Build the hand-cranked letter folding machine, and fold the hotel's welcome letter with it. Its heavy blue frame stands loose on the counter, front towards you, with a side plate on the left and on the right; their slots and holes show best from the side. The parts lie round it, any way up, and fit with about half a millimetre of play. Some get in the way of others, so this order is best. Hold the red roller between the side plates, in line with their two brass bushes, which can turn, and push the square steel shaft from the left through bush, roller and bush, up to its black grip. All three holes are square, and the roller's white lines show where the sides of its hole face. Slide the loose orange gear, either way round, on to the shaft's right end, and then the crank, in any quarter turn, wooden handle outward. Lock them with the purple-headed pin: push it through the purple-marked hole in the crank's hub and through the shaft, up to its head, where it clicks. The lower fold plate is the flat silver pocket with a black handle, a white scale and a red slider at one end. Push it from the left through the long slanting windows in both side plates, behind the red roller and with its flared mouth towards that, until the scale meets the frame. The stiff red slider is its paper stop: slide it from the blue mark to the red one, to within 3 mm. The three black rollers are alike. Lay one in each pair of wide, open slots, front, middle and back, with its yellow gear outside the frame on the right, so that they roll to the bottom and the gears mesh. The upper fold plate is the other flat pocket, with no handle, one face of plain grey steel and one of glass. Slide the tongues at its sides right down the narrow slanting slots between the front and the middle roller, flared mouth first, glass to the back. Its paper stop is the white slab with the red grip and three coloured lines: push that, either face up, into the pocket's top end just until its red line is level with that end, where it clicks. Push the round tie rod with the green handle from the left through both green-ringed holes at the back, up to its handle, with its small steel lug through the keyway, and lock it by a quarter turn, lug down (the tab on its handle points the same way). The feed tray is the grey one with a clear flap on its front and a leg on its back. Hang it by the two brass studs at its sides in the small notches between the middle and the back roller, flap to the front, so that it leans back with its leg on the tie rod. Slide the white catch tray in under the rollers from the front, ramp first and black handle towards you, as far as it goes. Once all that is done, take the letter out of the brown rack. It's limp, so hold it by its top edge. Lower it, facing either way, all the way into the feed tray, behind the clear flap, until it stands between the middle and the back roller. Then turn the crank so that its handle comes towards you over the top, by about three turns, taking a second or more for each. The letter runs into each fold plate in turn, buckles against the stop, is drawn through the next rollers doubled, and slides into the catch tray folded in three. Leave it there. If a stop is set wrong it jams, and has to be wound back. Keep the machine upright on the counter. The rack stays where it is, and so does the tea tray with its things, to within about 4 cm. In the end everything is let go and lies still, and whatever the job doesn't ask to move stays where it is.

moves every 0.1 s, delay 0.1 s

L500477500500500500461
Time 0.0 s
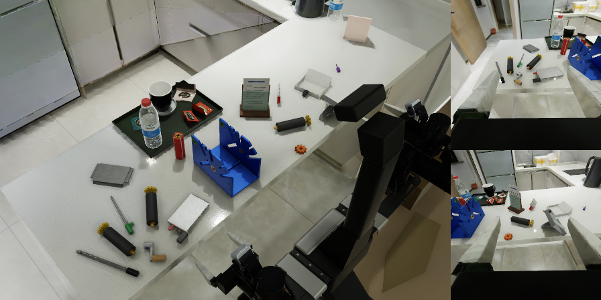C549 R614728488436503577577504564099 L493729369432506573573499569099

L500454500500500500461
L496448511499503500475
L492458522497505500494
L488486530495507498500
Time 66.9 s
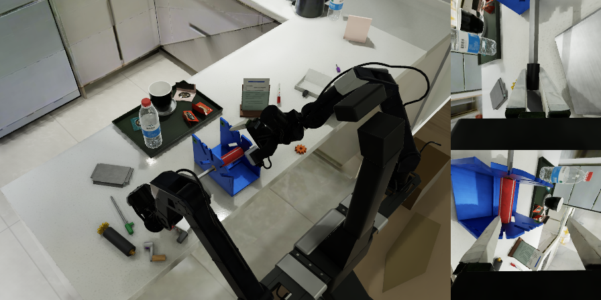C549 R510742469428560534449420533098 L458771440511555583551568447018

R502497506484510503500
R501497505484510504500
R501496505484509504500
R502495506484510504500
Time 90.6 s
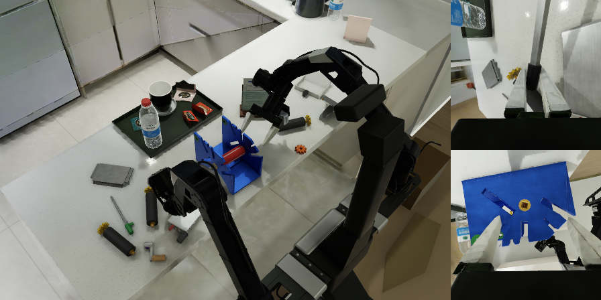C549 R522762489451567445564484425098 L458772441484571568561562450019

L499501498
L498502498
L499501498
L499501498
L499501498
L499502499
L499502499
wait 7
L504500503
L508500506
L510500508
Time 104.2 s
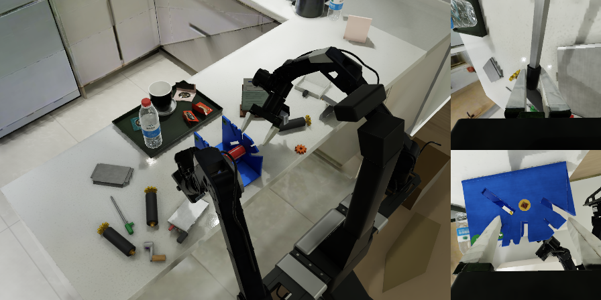C549 R522762489451567445564484425098 L466770447466580550557560444019

L506501505
L503502503
L501502502
L501502501
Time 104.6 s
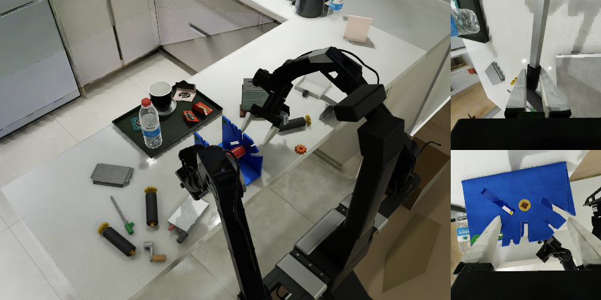C549 R522762489451567445564484425098 L468770449467580551557560444018

L501502501
L501502501
L501502501
L501502501
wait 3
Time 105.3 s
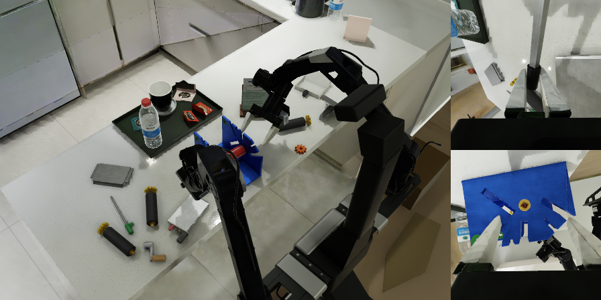C549 R522762489451567445564484425098 L468770449467580551557560444018

L501501501502501499490
L502502502504502499490
L505501505503501499490
L509500507
L511499509
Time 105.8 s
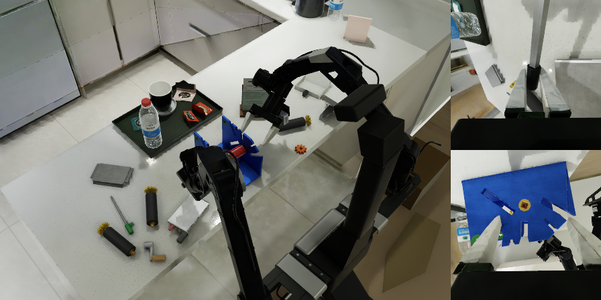C549 R522762489451567445564484425098 L470771451468578553558561445018

L510499509500501501490
L508499506
L507499505
L506500505
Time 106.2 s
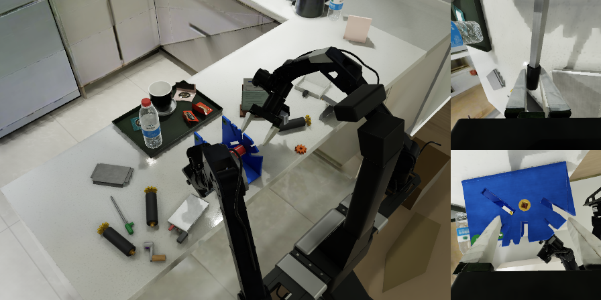C549 R522762489451567445564484425098 L473771453468578554557561445018

L506500505
L506500505
L504500503501501499490
L502501502502501498490
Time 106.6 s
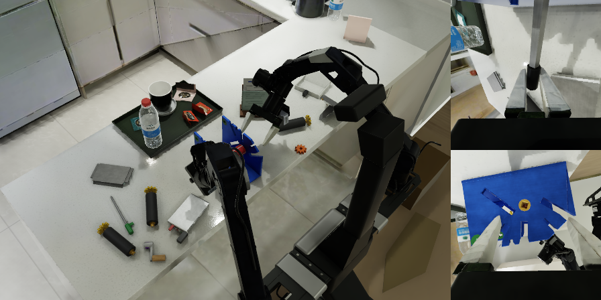C549 R522762489451567445564484425098 L475771455468578554557561445018

hold
hold
hold
hold
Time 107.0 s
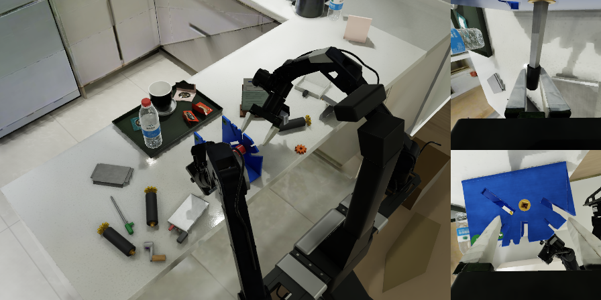C549 R522762489451567445564484425098 L476771456469578555557561445018

L499501499496500495490
L499502498492500490490
L499502498489500489490
L499501498487499490490
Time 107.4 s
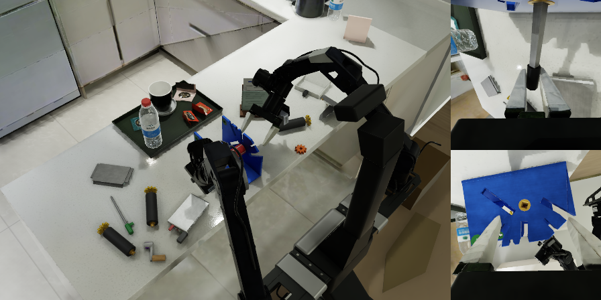C549 R522762489451567445564484425098 L476772455476583550562553442018

L499501498486500490490
L499501499486500489490
L499501499486500489490
L499501498486500490490
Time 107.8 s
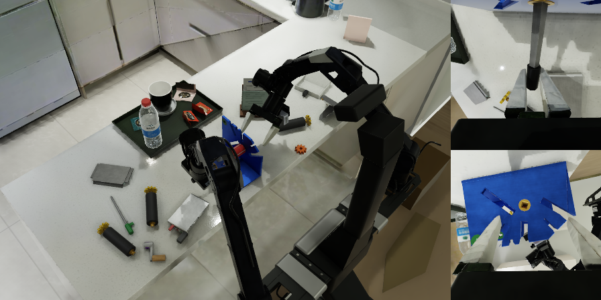C549 R522762489451567445564484425098 L476772455490594534568531434018

L498501499492500494490
L498501500497500498490
L498501499
L498500499
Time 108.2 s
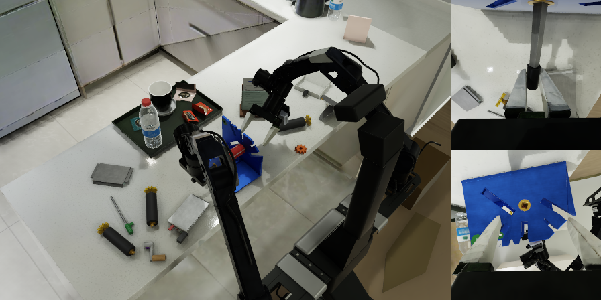C549 R522762489451567445564484425098 L477772455497597525570520432018

L498501499
L498501499
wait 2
L500500500501500501490
L501500501
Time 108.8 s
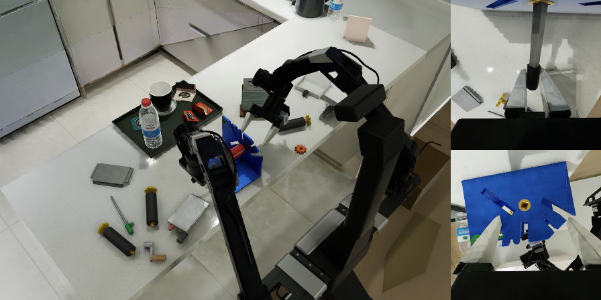C549 R522762489451567445564484425098 L477772455497597525570520431018

L502500502
L504500503
L505500504
L506500505
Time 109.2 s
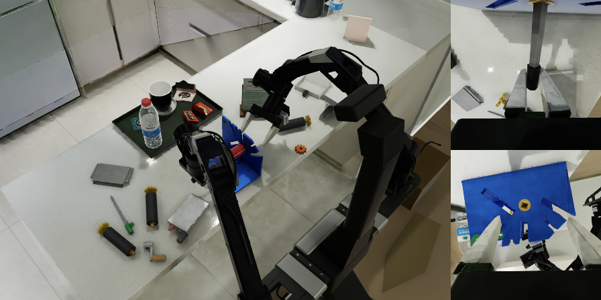C549 R522762489451567445564484425098 L477772455496597525570520431018

L507499507
L508499508
L508500508
L508500508501501501490
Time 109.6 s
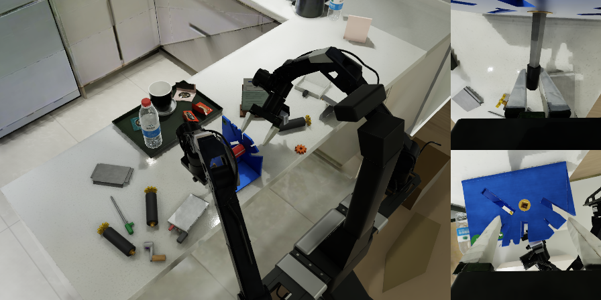C549 R522762489451567445564484425098 L478772456496597525570520432018

L508500508
L509500508
L507501507
L506501506
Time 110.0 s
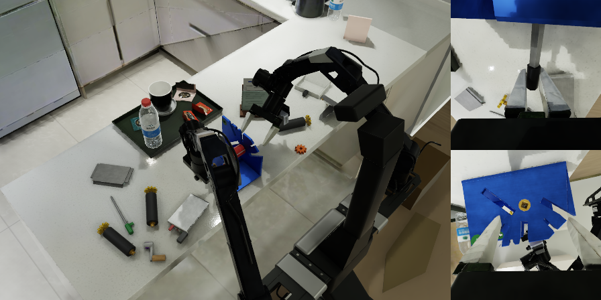C549 R522762489451567445564484425098 L479771457495597524570521431018

L505501505
L505501505
L505501505
L505501505
L505501505
L504501505
L504501504
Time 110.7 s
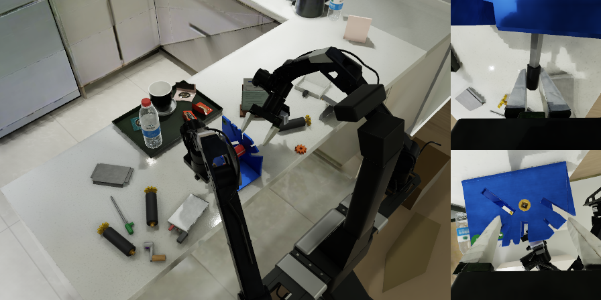C549 R522762489451567445564484425098 L479771457494597524570521431018

L504501504
L504501504
L504501504
L504501504
L504501504
L504501504
L504501504
L503501504
L505500504499500502490
L506498504498500504490
L507499505
L505500504500500499490
L502500501
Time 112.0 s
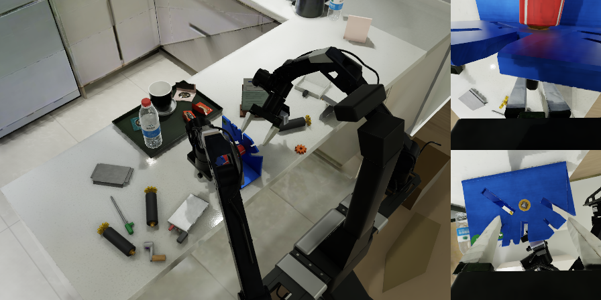C549 R522762489451567445564484425098 L482771459492597523569522431018

L502499501
hold
hold
hold
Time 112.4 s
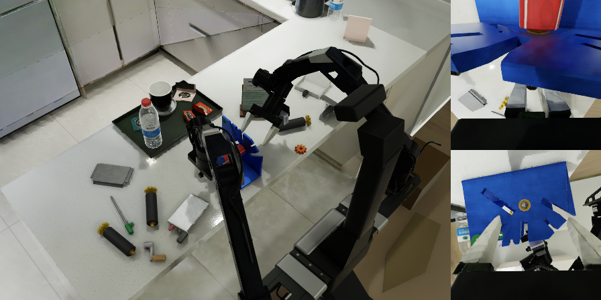C549 R522762489451567445564484425098 L482771459493597523569521431018

hold
L500499500500500501514
L499499499500500501506
L500500499
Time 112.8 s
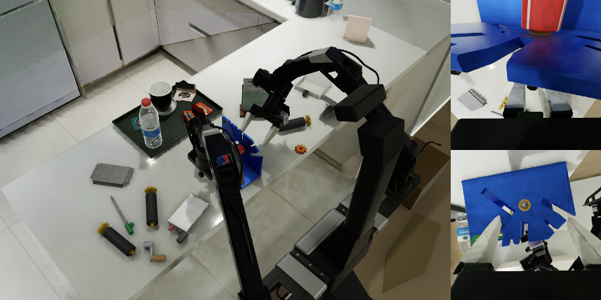C549 R522762489451567445564484425098 L482771461492597524570523432026

L501502495
L500502496
L500501497
L500501497
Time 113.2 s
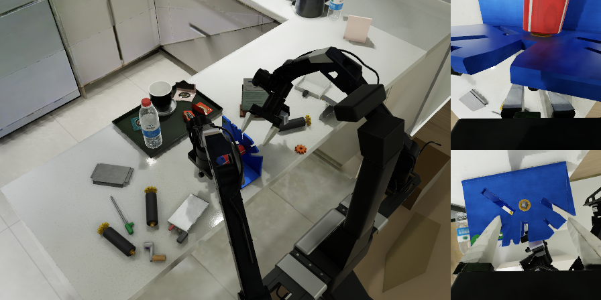C549 R522762489451567445564484425098 L482771460492597524570522432024

L501501498504503497500
L502501499509506493500
L500501499511506491500
L497502498511505491500
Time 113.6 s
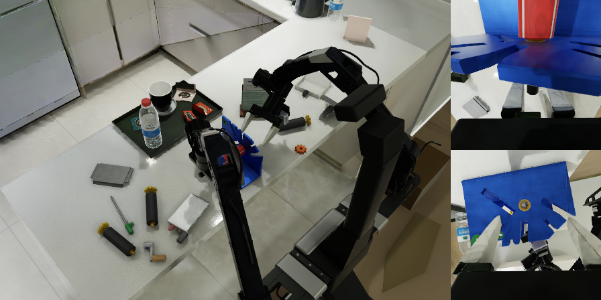C549 R522762489451567445564484425098 L484771461500595532566525429024

L498503498511506491500
L499502498510506491500
L499502498510506491500
L499501499511506491500
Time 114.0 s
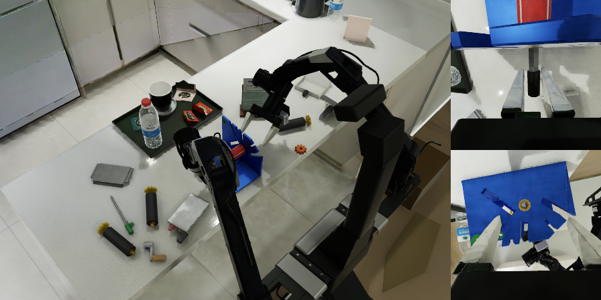C549 R522762489451567445564484425098 L484771462517586548561529426024

L498502498506503495500
L497502497
hold
hold
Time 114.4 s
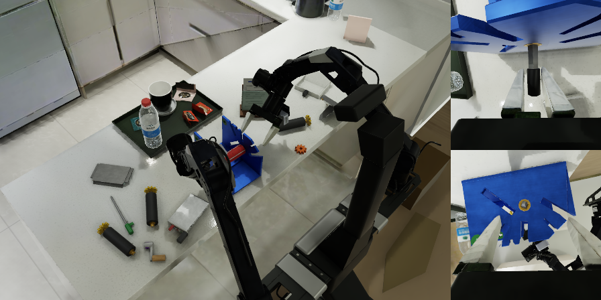C549 R522762489451567445564484425098 L484772461522583552561530426024

hold
L500500499500500500482
L500500500500500500482
L500499500500500500490
L500499500500500500490
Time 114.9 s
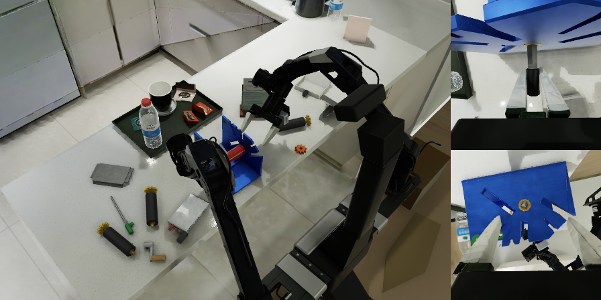C549 R522762489451567445564484425098 L484772461522583552561530426017

L500500500500500500490
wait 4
L504500504
L508500507
L509500507
L510500508
L509500508
L509500508
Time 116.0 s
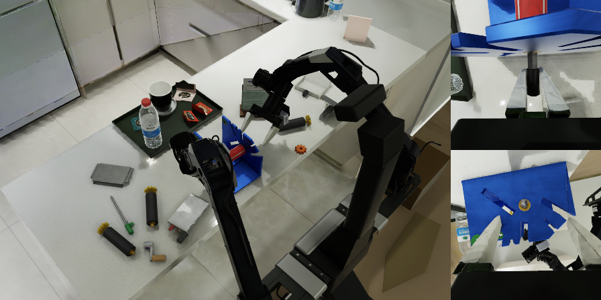C549 R522762489451567445564484425098 L486772463522583551561530426017

L507500506
L507500506
L508500507
L508500507
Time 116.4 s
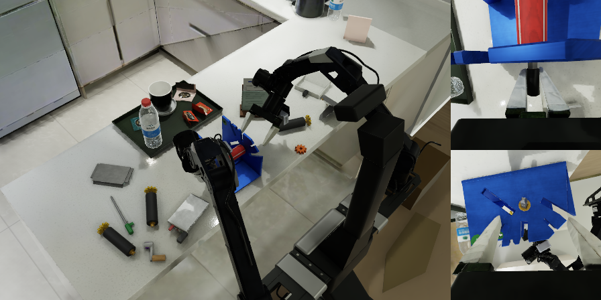C549 R522762489451567445564484425098 L488772464522583551561530426017

L505500505
L503500503
L503500502
L503500502
L503500502
L502500502
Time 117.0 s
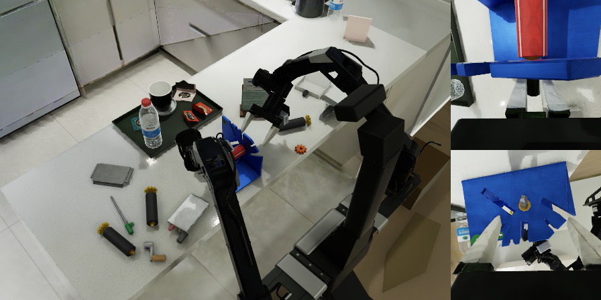C549 R522762489451567445564484425098 L489772465522583552561530426017

L502500502
hold
hold
hold
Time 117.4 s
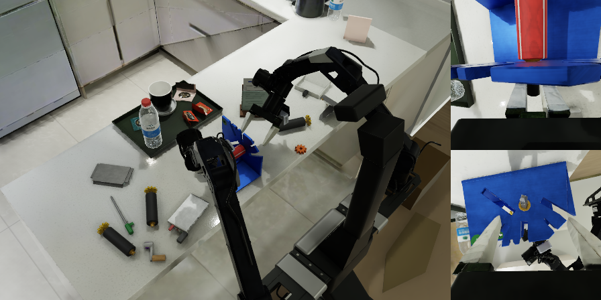C549 R522762489451567445564484425098 L489772466522583552561530426017

hold
R514502504504499498464
R529503508507499496464
R533501508507500495478
R534500511507500495500
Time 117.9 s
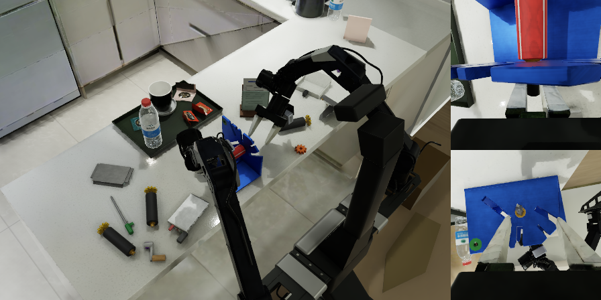C549 R528764490455573448565487425064 L489772466522583552561530426017

R536502510508499495500
R534502509507499495500
R534501509507499495500
R536502509508499495500
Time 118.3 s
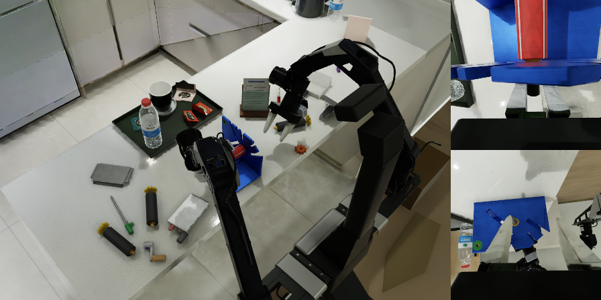C549 R541765494461581456566491425062 L489772466522583552561530426017

R534502508507500495500
R534502509507499495500
R533502510508499496500
R531501509507500496500
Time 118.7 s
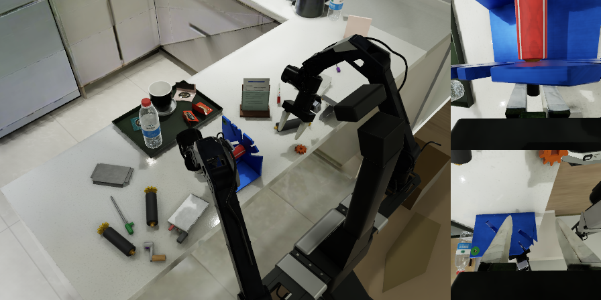C549 R556766498469588465567495426062 L489772466522583552561530426017

R519500505504500498500
R515500504504500498500
R516501505504500498500
R516500505504500498500
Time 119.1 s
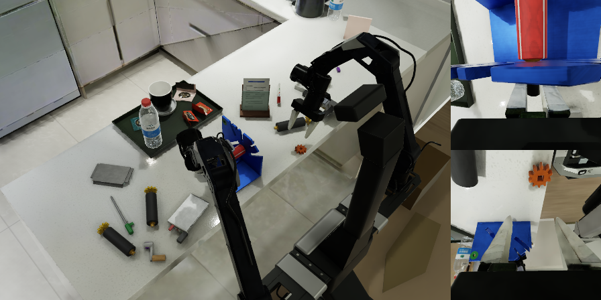C549 R564766500472591470568497427062 L489772466522583552561530426017

R513500505503500499500
R510500504502500499500
R509501504502500499500
R509501503503500499500
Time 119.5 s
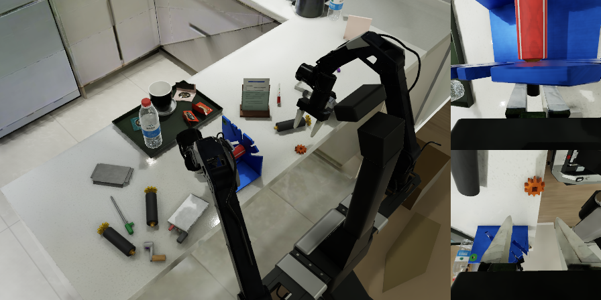C549 R567766501474593473568498427062 L489772466522583552561530426017

R509500503
R508499503502500499500
R506500503
R503500502
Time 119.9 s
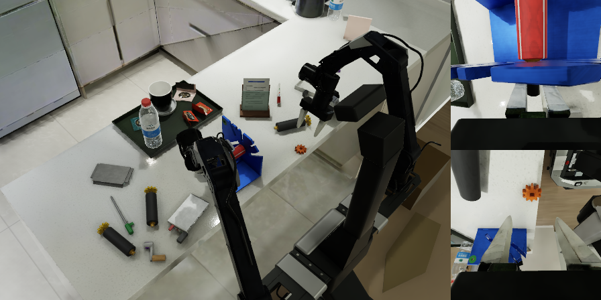C549 R570767502475594476569499427062 L489772466522583552561530426017

R502500501
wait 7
R499500501500493500500
R498500502500486500500
R497500503500484500500
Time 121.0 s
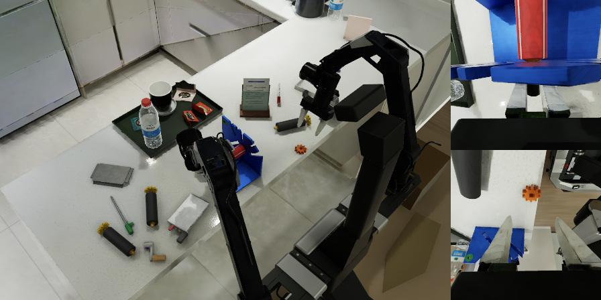C549 R570766502476594475574501433062 L489772466522583552561530426017

R497502502499484499500
R497501502499484499500
R496501502500484499500
R496501502500484499500
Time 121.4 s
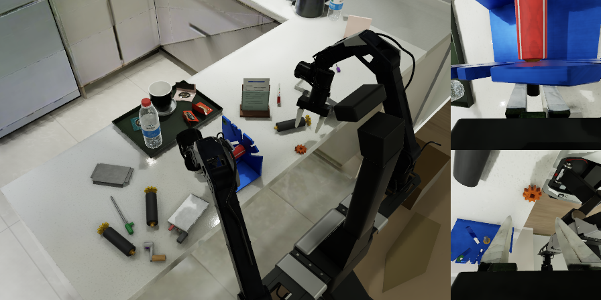C549 R570766504483594471589501454062 L489772466522583552561530426017

R495501501499483500500
R495501500499483500500
R496501501499484499500
R497501500499491499500
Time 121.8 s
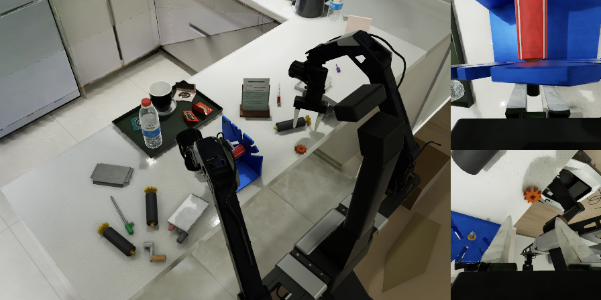C549 R569766504490594468597502475062 L489772466522583552561530426017

R498501499
R499501498
R499501498
R499501498
R500501498
hold
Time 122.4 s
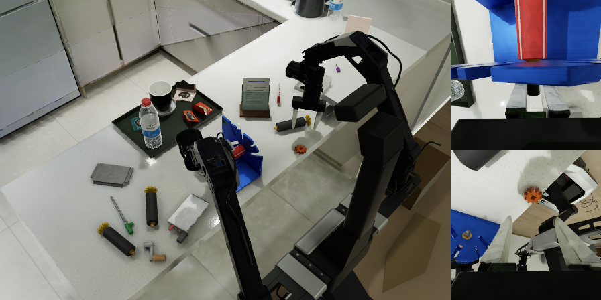C549 R568766505492594467598501480062 L489772466522583552561530426017

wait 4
R499514496
R499528492
R500532490
R501528490
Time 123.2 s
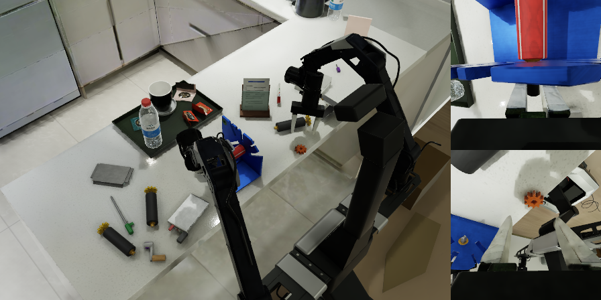C549 R568772503492594467598501480062 L489772466522583552561530426017

R500522493
R500518494
R500514495
R500510496
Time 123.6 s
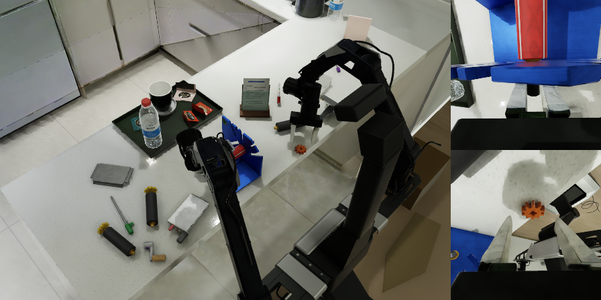C549 R568781500493594467598500480062 L489772466522583552561530426017

R500508497
R499508498
R499508497
R499508497
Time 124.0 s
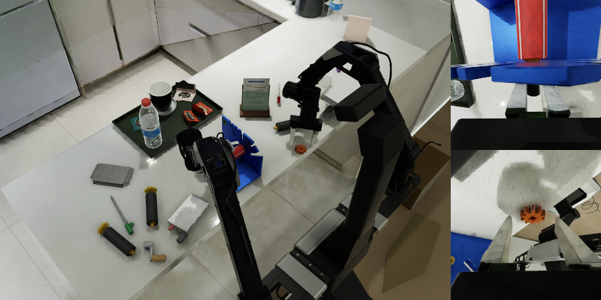C549 R567784499493594467598500480062 L489772466522583552561530426017

R500508497
R500506498
R500503498
hold
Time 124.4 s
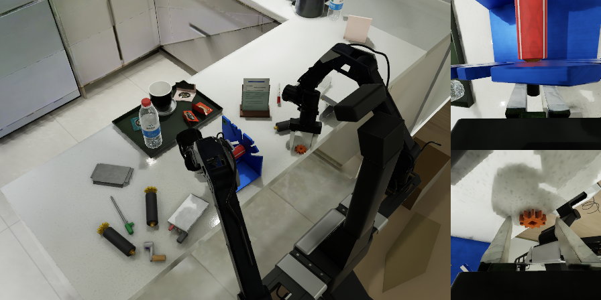C549 R568786498493594467598500480062 L489772466522583552561530426017

hold
hold
hold
R500500500500500499464
R500500500500500499464
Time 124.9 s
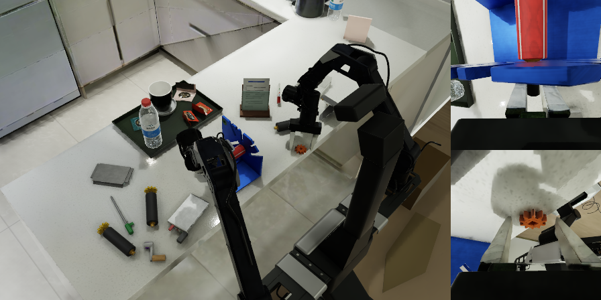C549 R567787498493594466598500480055 L489772466522583552561530426017

R499500501500500500479
R500500500500500500488
R500500501500500500488
R501500501500500500488
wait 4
R499480500501498501490
R497459500502496503490
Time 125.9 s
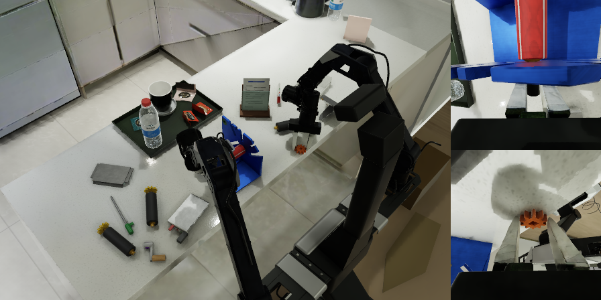C549 R567786498493594466598500480039 L489772466522583552561530426017

R491462502506492508490
R486475503510488512490
R488490500509486512490
R491496498508486512490
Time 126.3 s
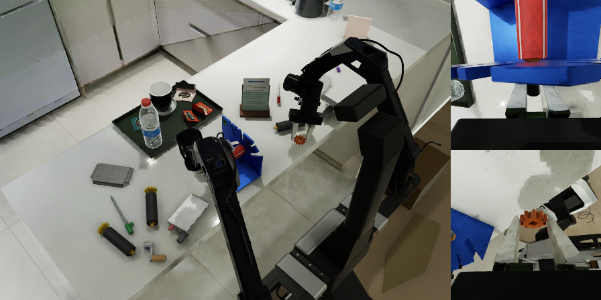C549 R564775499487595473599512494039 L489772466522583552561530426017

R490497499508487512490
R490497499509487512490
R489497499509487512490
R490498498508486512490
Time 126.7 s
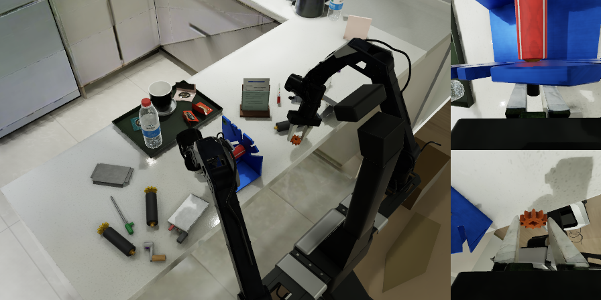C549 R561774499477595480595527516039 L489772466522583552561530426017

R489497499508486512490
R489497499508487512490
R489497499508487512490
R490498499508487512490
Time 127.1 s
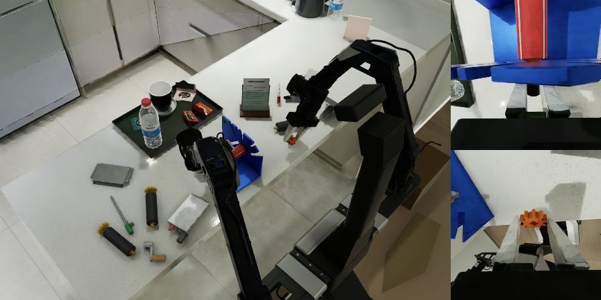C549 R556774499465592485584538538039 L489772466522583552561530426017

R490498499508487512490
R490498499508487512490
R490498499508486512490
R490497500508487512490
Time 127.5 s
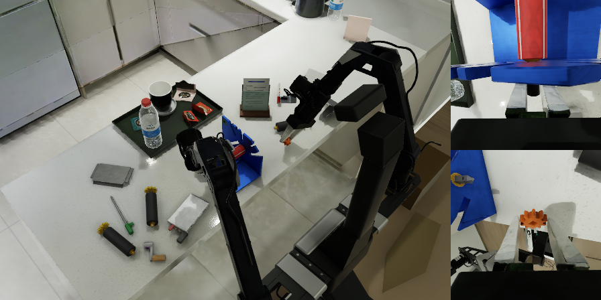C549 R551774498451586487564546561039 L489772466522583552561530426017

R490497500508487512490
R490498501508487512490
R490499501508488512490
R491500501508488512490
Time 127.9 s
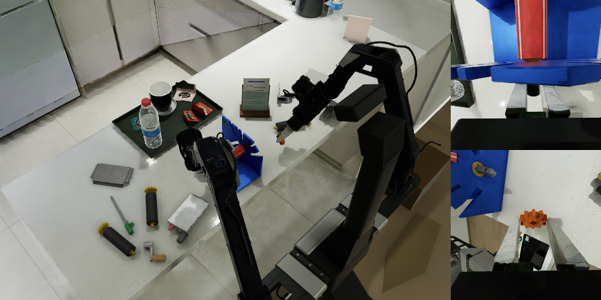C549 R547772498440579486545547576039 L489772466522583552561530426017

R492501500508487511490
R491500501508487511490
R490499501508487511490
R491500501507487511490
